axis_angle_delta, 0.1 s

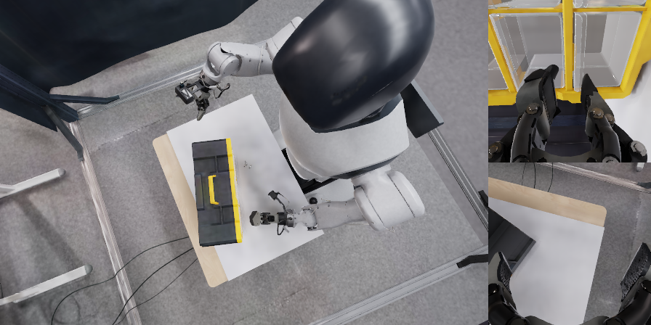R 353 -348 310, 78 21 -59, 26 -96 1, 121. L 303 149 113, 90 -42 -3, -3 0 -100, 22. Camera 323 128 1244, -8 -19 -98, -90 43 -1

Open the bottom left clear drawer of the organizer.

left position: 0.0 -0.5 -0.3; rotation: 0.89 -0.28 -0.36 1.0; gripper: 2.2
